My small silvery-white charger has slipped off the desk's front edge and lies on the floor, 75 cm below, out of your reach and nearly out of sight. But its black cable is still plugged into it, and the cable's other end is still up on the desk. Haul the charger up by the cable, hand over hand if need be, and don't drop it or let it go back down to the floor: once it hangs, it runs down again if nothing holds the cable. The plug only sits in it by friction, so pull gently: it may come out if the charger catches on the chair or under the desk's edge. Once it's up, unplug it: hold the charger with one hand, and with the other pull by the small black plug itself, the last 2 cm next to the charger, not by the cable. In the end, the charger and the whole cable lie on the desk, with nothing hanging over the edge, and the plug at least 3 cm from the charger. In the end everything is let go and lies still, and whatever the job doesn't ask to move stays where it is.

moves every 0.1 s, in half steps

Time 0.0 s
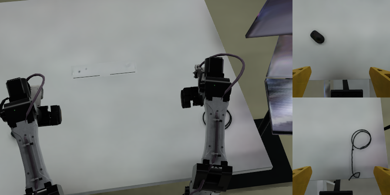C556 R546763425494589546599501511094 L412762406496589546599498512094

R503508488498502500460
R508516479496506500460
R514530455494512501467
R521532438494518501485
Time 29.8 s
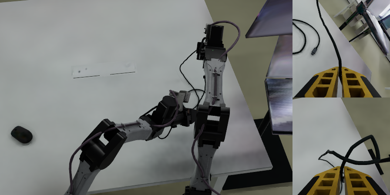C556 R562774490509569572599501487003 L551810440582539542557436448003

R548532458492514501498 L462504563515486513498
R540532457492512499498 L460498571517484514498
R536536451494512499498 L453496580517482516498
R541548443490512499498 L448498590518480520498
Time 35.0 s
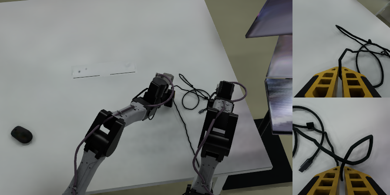C556 R574828453511588546597501475003 L528825477549554568587477456003

R502496502 L498506498
R502496502 L498506498
R502496502 L498506498
R500496502 L498504498
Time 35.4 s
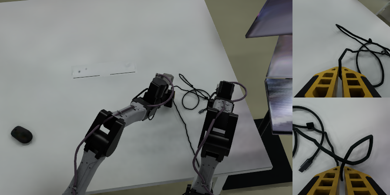C556 R574828453511588546597501475003 L528825477549555568587477456003

R500496502
R500496502
R500496502
R500496502
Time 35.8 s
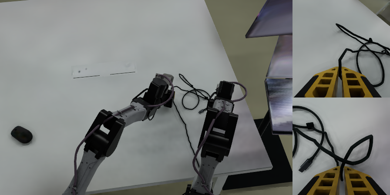C556 R574828453511588546597501475003 L528826477549555568587477456003

R502496502
R500496502
R500498502
hold
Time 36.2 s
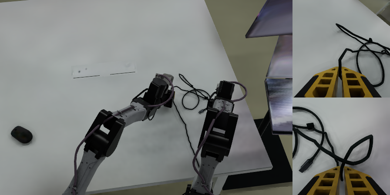C556 R574828453512588546597501475003 L528826477549555568587477456003

hold
hold
hold
hold
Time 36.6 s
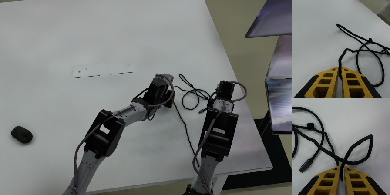C556 R574828453512588546597501475003 L528826476549555568587477456003

hold
hold
hold
hold
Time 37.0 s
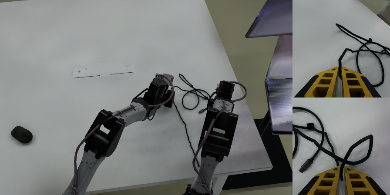C556 R574828453512588547597501475003 L528826476549555568587477456003

hold
hold
hold
hold
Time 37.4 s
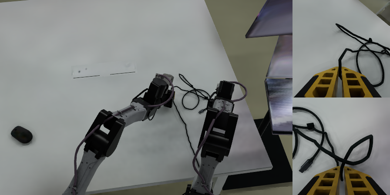C556 R574828453512588547597501475003 L528826476549555568587477456003

hold
hold
hold
hold
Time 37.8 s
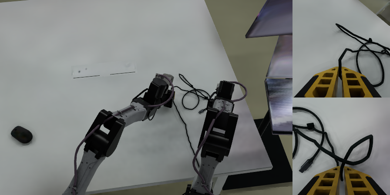C556 R574828453512588547597501475003 L528826476549555568587477456003

hold
hold
hold
hold
hold
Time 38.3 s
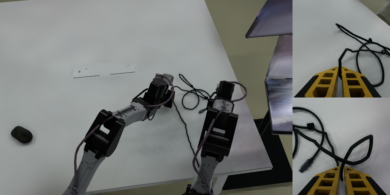C556 R574828453512588547597501475003 L528826476549555568587477456003

hold
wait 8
R500500500500500500538
R500500500498500500538
R502500500498500500522
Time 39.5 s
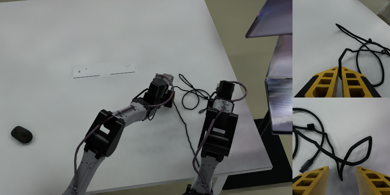C556 R575827454512587547597501475039 L528826476549555568587477456003

hold
R499506494
R499506494
R499506494
R498506496
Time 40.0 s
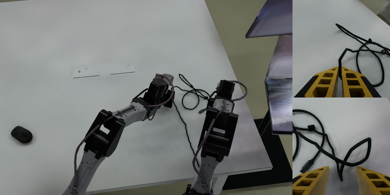C556 R575827454512588547597501475040 L528826476549555568587477456003

R499492494
R497478490
R496440480
R494402475506498499500
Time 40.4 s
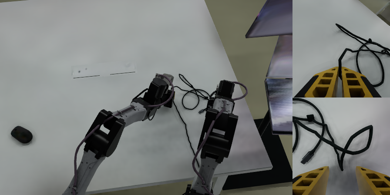C556 R573825449510591541597501475040 L528826476549555568587477456003

R491394465508494497500
R490410455506488497500
R487440443500484498500
R482468432496478500500
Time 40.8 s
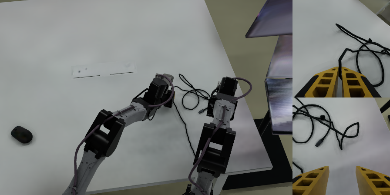C556 R572810442510590543598500479040 L528826476549555568587477456003

R475488424494474499500
R470506411490472501500
R468518405486470503500
R468520407486470503500
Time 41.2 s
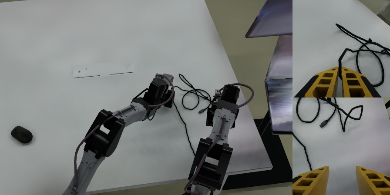C556 R568808428505592540599499490040 L528826476549555568587477456003

R468520409486470503500
R466520409486468503500
R468522409486468503500
R468522411488468503500
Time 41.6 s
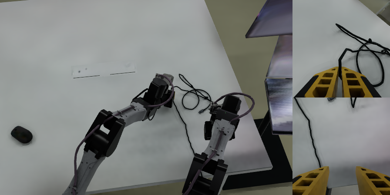C556 R564808414500594533600499503040 L528826476549555568587477456003

R466524411488468503500
R462528410488468503500
R463528414488470503500
R473526441492476505500
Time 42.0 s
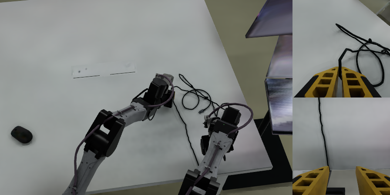C556 R560809400497596528599499515040 L528826476549555568587477456003

R472536457494482505500
R467546465494486505500
R463548463492488505500
R467542469494490505500
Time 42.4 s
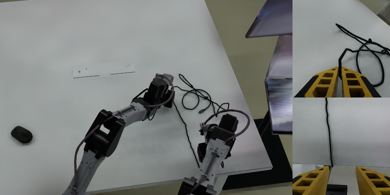C556 R557812395495596526598499521040 L528826476549555568587477456003

R472538473494492505500
R476534476494492505500
R478532480494494503500
R477534484496494504500
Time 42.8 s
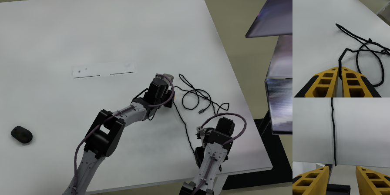C556 R554815393494597525597500524040 L528826476549555568587477456003

R479536486496496504500
R483534486
R485532487496500504500
R487526489
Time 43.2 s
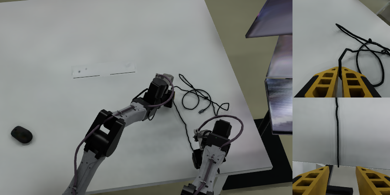C556 R553817392493597525597500525040 L528826476549555568587477456003

R491524491496502504500
R493520491
R493522489496502504500
R493522489494500503500
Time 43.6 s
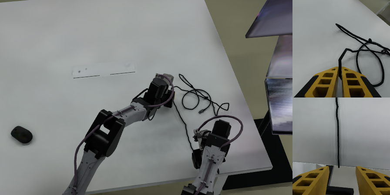C556 R552817392493597525597500525040 L528826476549555568587477456003

R493522489494500503500
R495516494
R496508496
R496504498
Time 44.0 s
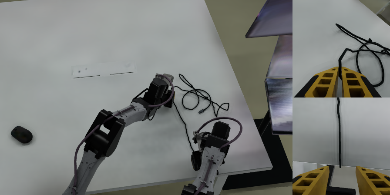C556 R552819391492597524597502524040 L528826476549555568587477456003

hold
hold
hold
hold
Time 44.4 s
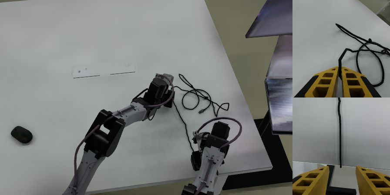C556 R552820391492597523597502524040 L528826476549555568587477456003

R497516506502500500484
R493534509500500500484
R491546507498500500492
R492544503
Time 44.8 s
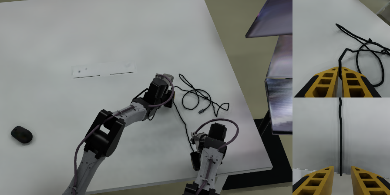C556 R550825393492596525597501526024 L528826476549555568587477456003

R496538502
R498530502
R500524502
R502518500
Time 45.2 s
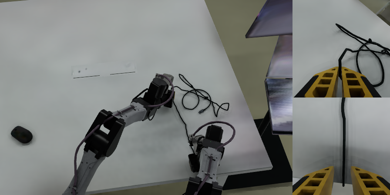C556 R549830394491597524597503526024 L528826476549555568587477456003

R504514500
R504516500
R504518500
R504518500
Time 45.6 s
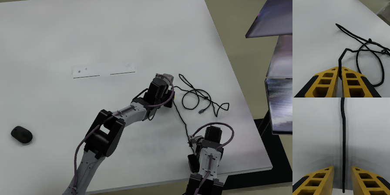C556 R549833394491597524597503525024 L528826476549555568587477456003

R504514500
R504508498
R504504498
R504502498
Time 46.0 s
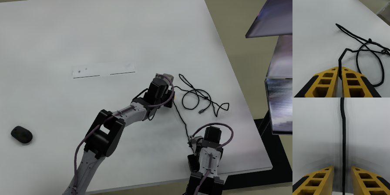C556 R549834395491597523597503525024 L528826476549555568587477456003

R504502498
R504502498
R506502499
R504502498
R504502498
R504502498
R504502498
R506502499
R504502498
R504502498
R504502498498500498476
R504502498498500498476
R504502496498500498494
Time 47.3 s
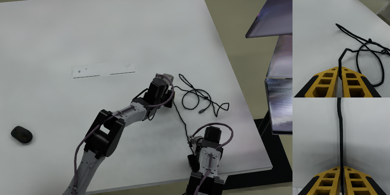C556 R549834395491597523597503525003 L528826476549555568587477456003

R504502496
R504502498
R504502498
R502502498
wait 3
R508488499503506492498 L500500500500500500540
R514474497505512484498 L500500500500500500540
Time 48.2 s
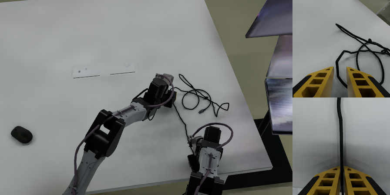C556 R549834394493597524597501524003 L528826476549555568587477456030

R530452497510520479498 L500500500500500500540
R542432500514528479498 L500500500500500500525
R558420507514528481498 L497490494500500500515
R571410516518526481498 L491480487
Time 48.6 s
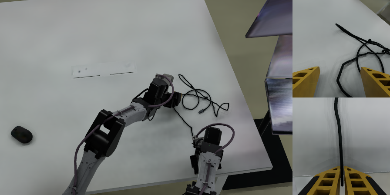C556 R555827391505597524599492513003 L527827476549556567587477457065

R563422518515518485498 L491476487
R562430507511512485498 L484442479
R566432498510508483498 L477414468506500497500
R571432496510508483498 L473402464506500497500
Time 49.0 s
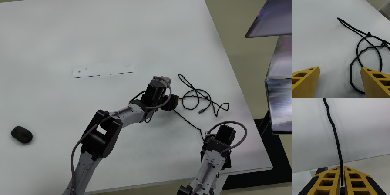C556 R565820390513596526599486500003 L524823471548558566587477457065

R571436494508506483498 L465408459508500499500
R571440490504504482498 L456428452506502501500
R571444488502504482498 L449448445504504502500
R551454494503500486498 L465462465504504502500
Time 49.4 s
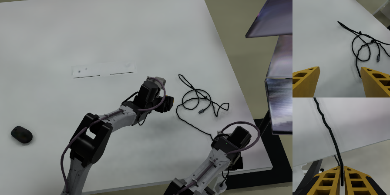C556 R575815387522594525598480493003 L518814462548558566587478457065

R545456494501500488498 L463464465508504503500
R549454492503504488498 L451466460508504505500
R557448489503508486498 L438468446505506506500
R543454494503504488498 L454464470508504503500
